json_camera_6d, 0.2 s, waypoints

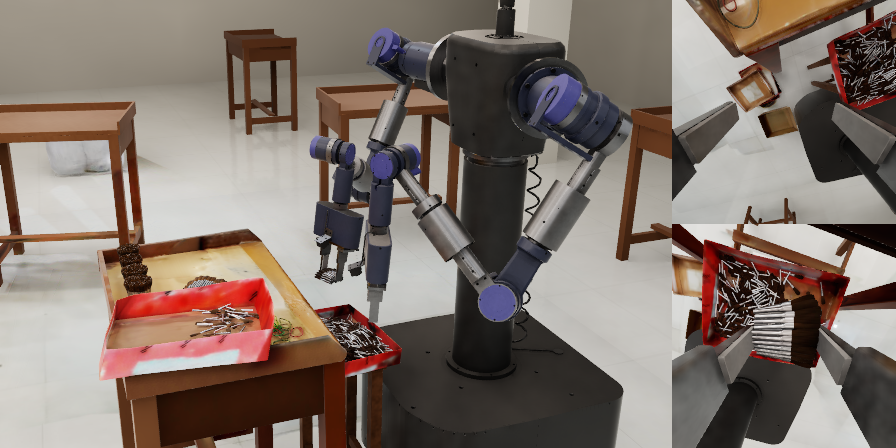R -12 123 2043, -13 96 23, -61 -27 75, 55. L 77 173 1680, -6 94 34, 0 -34 94, 89. Camera 808, 0 -94 -34
{"right": {"position": [-0.012, 0.123, 2.043], "rotation": [-0.782, 0.044, -0.622, -0.609, -0.265, 0.747], "gripper": 0.055}, "left": {"position": [0.077, 0.173, 1.680], "rotation": [-0.998, -0.054, -0.019, 0.001, -0.342, 0.940], "gripper": 0.089}}

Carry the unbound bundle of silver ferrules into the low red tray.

{"right": {"position": [-0.013, 0.169, 2.062], "rotation": [-0.751, 0.065, -0.657, -0.649, -0.258, 0.716], "gripper": 0.045}, "left": {"position": [0.078, 0.174, 1.684], "rotation": [-0.999, -0.048, -0.023, -0.005, -0.341, 0.940], "gripper": 0.090}}
